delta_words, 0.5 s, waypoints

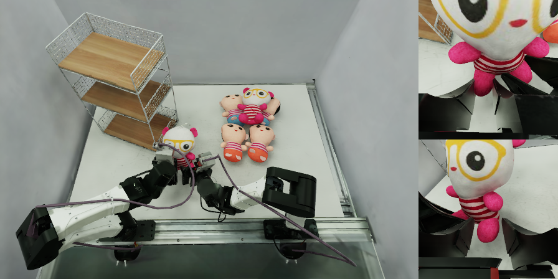R -72 853 380, -47 15 87, 87 25 43, 54. L -141 859 368, 19 56 80, 98 -9 -17, 29. Camera 968, 0 86 51, 100 0 0

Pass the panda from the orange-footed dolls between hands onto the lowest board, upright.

R right 33 up 4 near 55 tipnear 1 tipright 1 open 1 L left 9 up 7 away 1 tipaway 4 cw 7 tipleft 1 close 29
